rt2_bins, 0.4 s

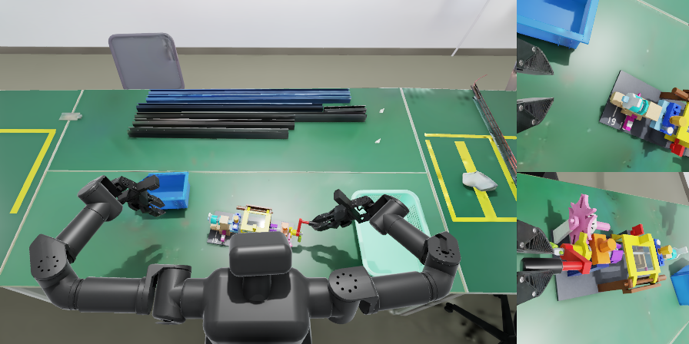R 368 -240 153, -2 74 -67, 96 -17 -22, 21. L 389 400 234, 10 -40 -91, -97 -26 1, 29. Camera -161 -12 1384, 54 1 -84, 1 -100 -1

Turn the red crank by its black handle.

0 144 125 100 128 128 128 255 128 128 128 128 128 128 184
